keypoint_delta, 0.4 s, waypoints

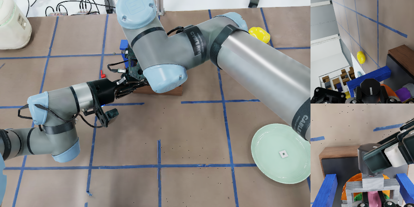R -49 609 428, 1 96 28, -100 -2 9, 17. L -65 612 365, 83 34 44, -41 91 6, 30. Camera 802, -5 91 42, 100 5 0

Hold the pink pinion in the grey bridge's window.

R500500500488500501511500499 L500501507505489500496510501
